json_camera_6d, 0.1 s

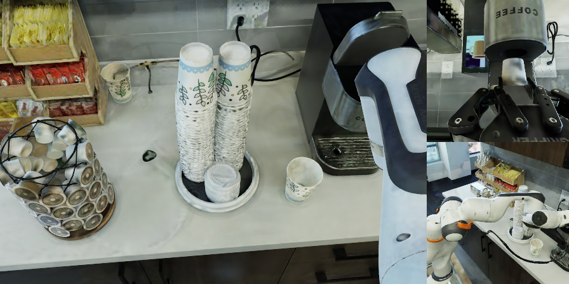R 360 -147 726, 0 -42 91, -100 -2 0, 44. Camera 850, -1 -60 -80
{"arm": {"position": [0.360, -0.147, 0.726], "rotation": [-0.016, 0.906, 0.424, -1.000, -0.017, -0.003], "gripper": 0.044}}

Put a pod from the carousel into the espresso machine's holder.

{"arm": {"position": [0.356, -0.163, 0.735], "rotation": [0.006, 0.901, 0.434, -1.000, 0.001, 0.012], "gripper": 0.003}}
